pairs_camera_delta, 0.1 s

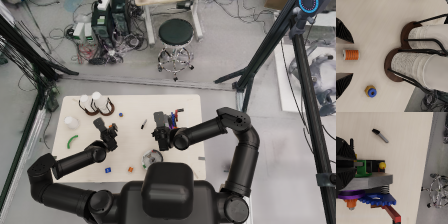R -40 97 1145, -9 -13 99, 98 -17 7, 12. L -373 99 1274, -25 -25 93, 87 -48 10, 46. Camera 1288, -1 -38 -93

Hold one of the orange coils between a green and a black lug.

R: position x=+0 y=+0 z=+0 grip=-12 | L: position x=+0 y=+6 z=+15 rotation rx=+0.8 ry=-2.5 rz=+0.5 grip=+1
